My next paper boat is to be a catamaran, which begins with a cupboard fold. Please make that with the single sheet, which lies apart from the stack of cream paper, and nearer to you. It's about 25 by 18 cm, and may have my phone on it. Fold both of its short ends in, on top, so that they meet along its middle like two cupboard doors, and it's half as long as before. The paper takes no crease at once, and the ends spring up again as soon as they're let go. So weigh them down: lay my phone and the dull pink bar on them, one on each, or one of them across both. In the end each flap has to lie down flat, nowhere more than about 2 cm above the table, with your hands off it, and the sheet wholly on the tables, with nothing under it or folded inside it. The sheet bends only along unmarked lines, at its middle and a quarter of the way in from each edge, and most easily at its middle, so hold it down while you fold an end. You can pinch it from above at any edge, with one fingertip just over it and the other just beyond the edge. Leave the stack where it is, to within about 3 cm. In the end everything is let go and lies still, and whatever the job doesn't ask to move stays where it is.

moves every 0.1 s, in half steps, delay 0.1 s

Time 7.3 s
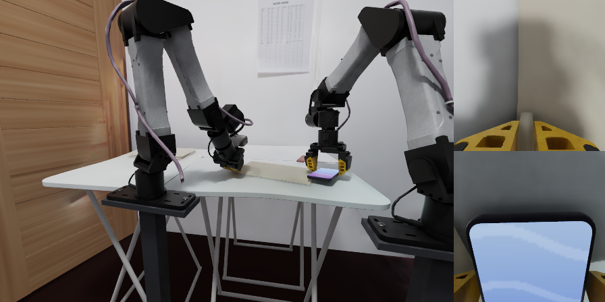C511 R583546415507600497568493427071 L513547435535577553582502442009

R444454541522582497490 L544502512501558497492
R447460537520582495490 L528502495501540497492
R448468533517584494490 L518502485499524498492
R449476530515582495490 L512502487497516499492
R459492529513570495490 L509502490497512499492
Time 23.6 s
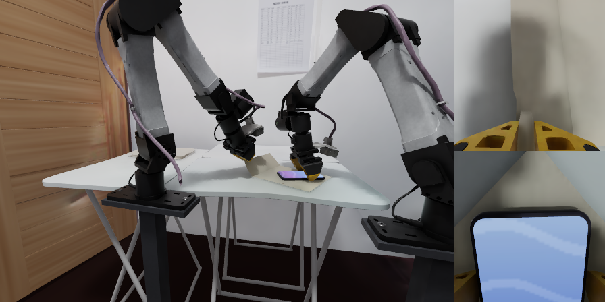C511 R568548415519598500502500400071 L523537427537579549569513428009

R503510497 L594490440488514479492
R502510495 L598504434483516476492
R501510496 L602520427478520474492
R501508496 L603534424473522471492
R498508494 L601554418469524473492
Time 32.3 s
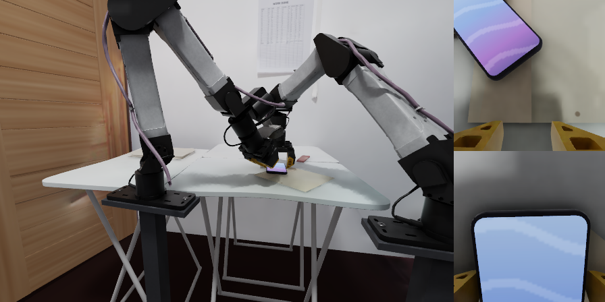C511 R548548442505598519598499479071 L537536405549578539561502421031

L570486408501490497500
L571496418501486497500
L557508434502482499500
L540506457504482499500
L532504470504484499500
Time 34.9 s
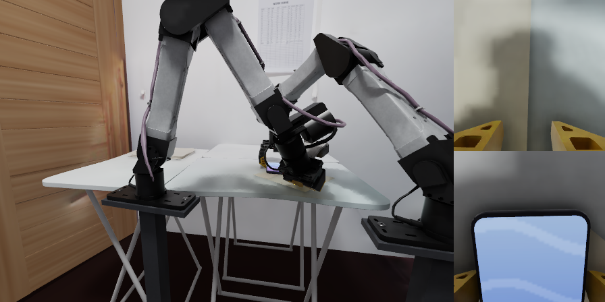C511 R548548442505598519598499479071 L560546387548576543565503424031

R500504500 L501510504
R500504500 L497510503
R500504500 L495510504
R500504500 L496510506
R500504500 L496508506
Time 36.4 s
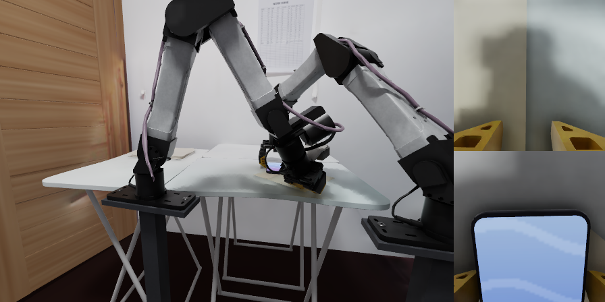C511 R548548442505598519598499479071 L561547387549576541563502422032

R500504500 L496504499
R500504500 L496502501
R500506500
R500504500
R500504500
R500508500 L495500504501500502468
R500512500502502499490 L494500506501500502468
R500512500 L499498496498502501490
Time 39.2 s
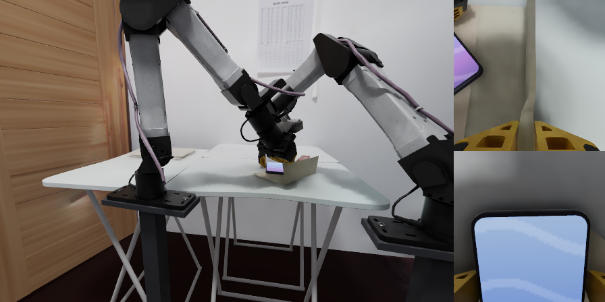C511 R548548442505598520598499478071 L548532403556574536560493420009

R502508495 L454576556510492518492
R502500495 L472574529505498513492
R502490495 L495540510
R502484495 L503520503
R501478497 L504508501
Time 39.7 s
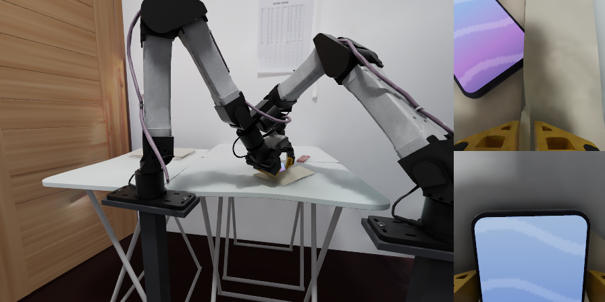C511 R548548442505598520598499479071 L540545412548577542564502424009

R503474501501522502490 L506500500
R502470506501542502490 L506498500
R504468511503558503490 L507496502
R507464514505568502490 L508494504
R515454507507572502490 L508494504
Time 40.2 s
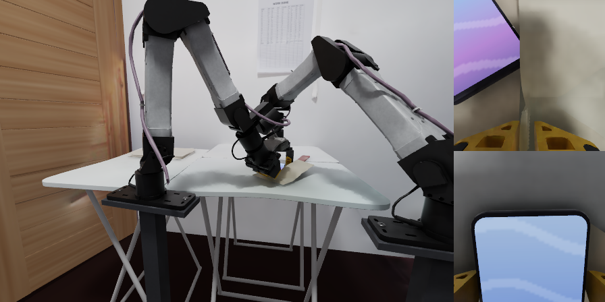C511 R547548441508599514592498460071 L540546411548578541563502422009

R524444502508576499490 L508494504
R521448505510556499490 L506492504
R514450523516538499490 L506492504
R512450530519520500490 L506492504
R512450530518512498490 L506494504
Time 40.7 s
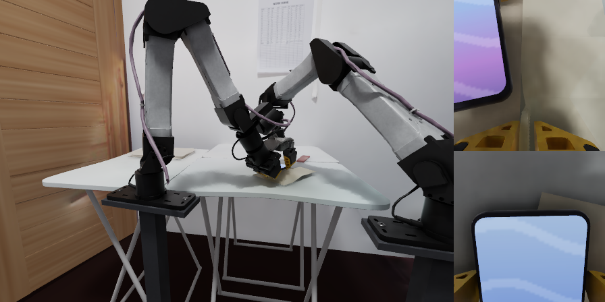C511 R549547438512599507576496435071 L541546411549578540563501422009

R512450530518508498490 L506494504
R512450530518506496490 L504494505
R512450528516504497490 L503494503
R511454526516502497490 L503494503
R511462519512502498490 L503494503
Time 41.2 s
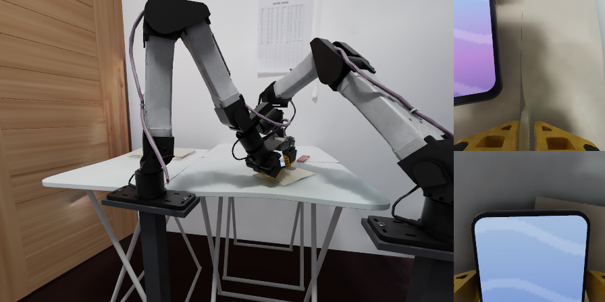C511 R549546440513599510574497433071 L541546411549577541563502422009

R506466513509500501490 L505496502
R501468510509500501490 L505496502
R499472509507500502490 L504496501
R499484504
hold
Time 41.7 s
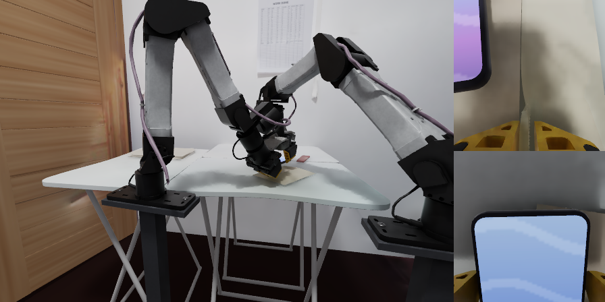C511 R549541441513598515574500433071 L541546411549577541563502422009

R501506497
R501508497
R501506497
R501506497
R501506497
R501506497
R501506497
R501506497
R501506497
R517506481498506501490
R535504467498512501490
R551502451498518501490
R555492451501522502490
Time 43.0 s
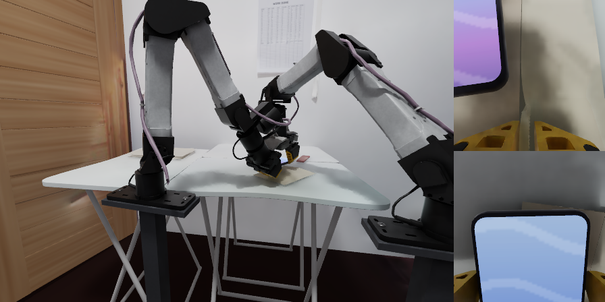C511 R554542437515598512572498430071 L541546411549577541563502422009

R549494458503522501490
R542504462501518502490
R527522474500512500490
R514534480497508499490
R506536487
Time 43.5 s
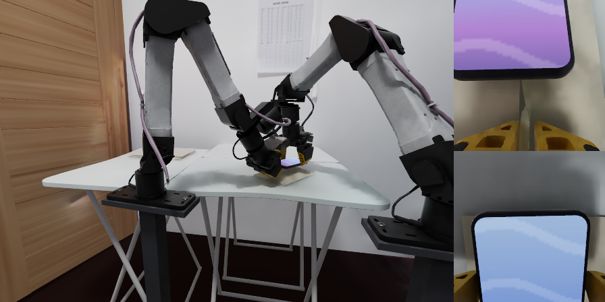C511 R561542432515598512564500423071 L541546411549577541563502422009

R505536490
R504536488
R506538485
R506534485
R506530485495500498490
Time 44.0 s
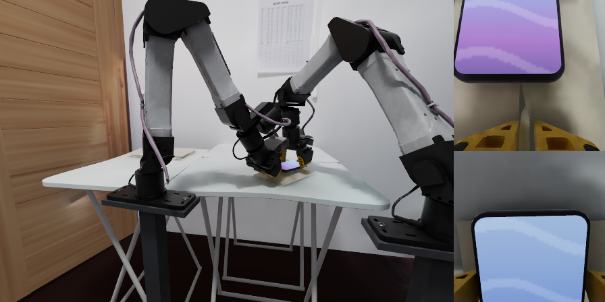C511 R561544432514598514564501423071 L541546411549577541563502422009

R506530485495500498490
R506528485493500498490
R506526485493500498490
R506524485495500498490
R504524488495500498490
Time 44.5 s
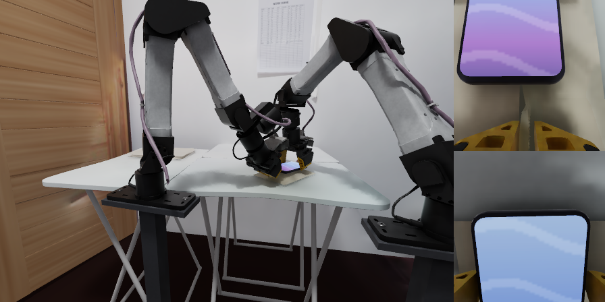C511 R561546431515598513564501423071 L541546411549577541563502422009

R503516490
R501510497
R501510497
R501510497
R501510497
R501508497
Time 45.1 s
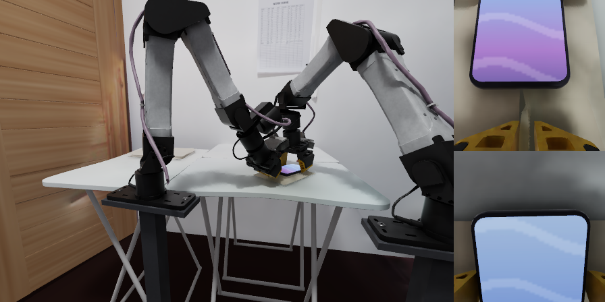C511 R561548430515598512564500423071 L541546411549577541563502422009

hold
hold
hold
hold
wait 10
R500500500500500500524 L500500500500500500514
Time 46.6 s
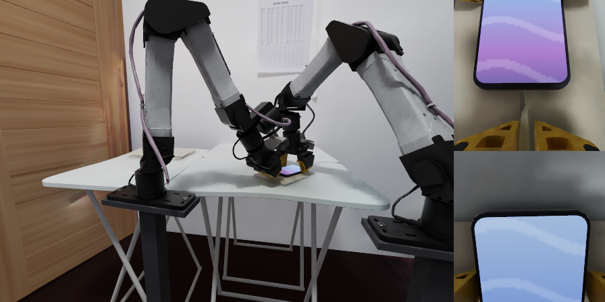C511 R561548430515598512564499423071 L541546411549577541563502422009

R500500500500500500524 L500500500500500500514
R500500500498500501516 L500500500500500500511
hold
hold
hold
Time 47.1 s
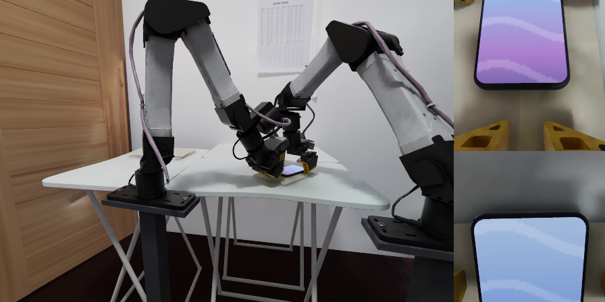C511 R562548430516598512564499423093 L541546411549577541563502422022

hold
hold
R496488506503500503500 L494488496
R494476508506500504500 L489476491
R494458513510500505500 L483454487
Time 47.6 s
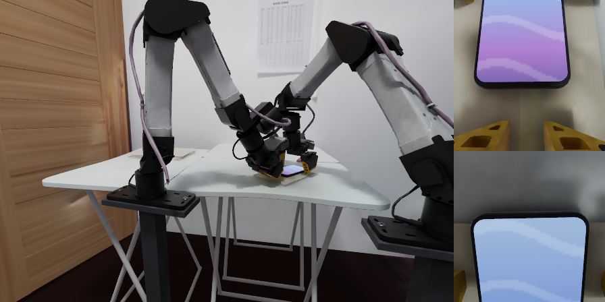C511 R562548430516598512564499423093 L540545411548578541563502422022

R493440517515500506500 L480436484
R491420522519500506500 L481418483
R490400527524500509500 L486406484502498495500
R490366531524500509500 L495382491504498492500
R491342529522500507500 L503368497503498490500
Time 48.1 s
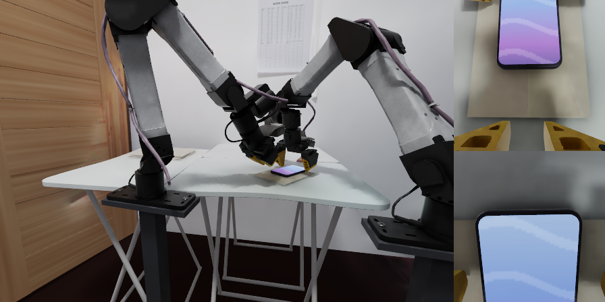C511 R562544430516598513564500423093 L535533408546579540563503422022

R490344527522500507500 L509374501503498490500
R490358525522500507500 L509390501503498490500
R492386520519500506500 L504422501502498495500
R493406515517500507500 L502440499
R496426512517500505500 L501464497
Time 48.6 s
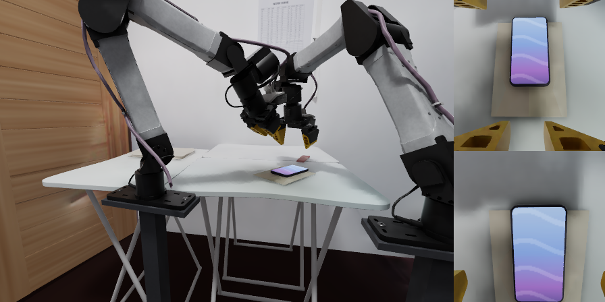C511 R561525433515598515564503423093 L536511408547578541563503422022

R495440510515500506500 L499478498
R496446508515500506500 L497488497
R496448508515500506500 L497490497
R496448508515500506500 L499490496
R496448506515500506500 L499490496
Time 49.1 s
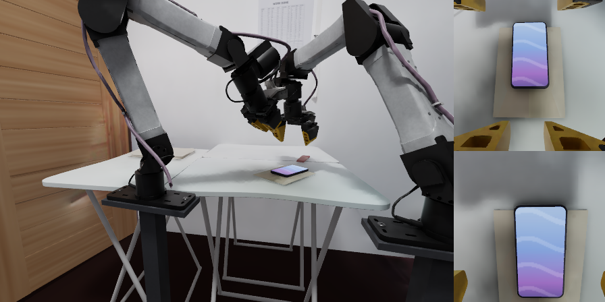C511 R561523433514598516564503423093 L536509408548577541563503422022

R496452506512500504500 L499490498
R498466505510500503500 L500494500
R497488503
hold
R499508498
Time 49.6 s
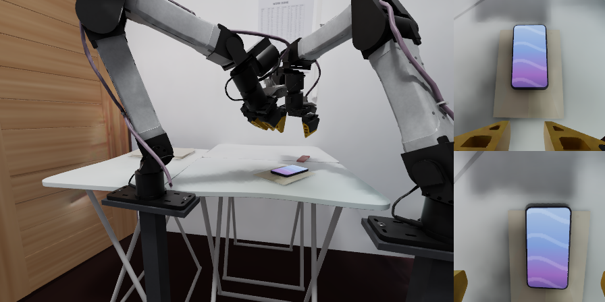C511 R560516434512597523563510423093 L536508408548577542564502423022

R501508497
R501508497
R501508497
R501508497
R501508497
R501506497
R501506497
R501506497
R501506497
R501506497
R501506497
R501506497
R499506498
R500504500
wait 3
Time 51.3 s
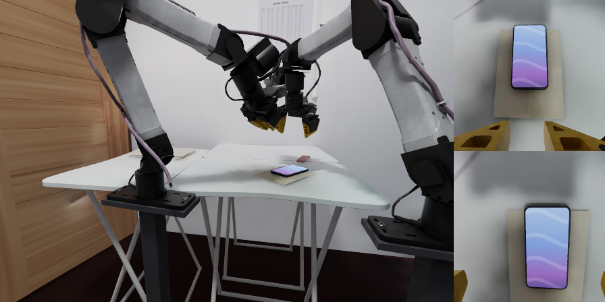C511 R561516434512597522563509423093 L536508408548577542564502423022

hold
hold
hold
hold
hold
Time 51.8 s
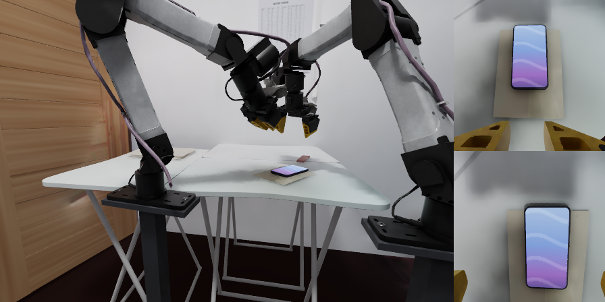C511 R561516434512597522563509423093 L536508408548577542564502423022

done
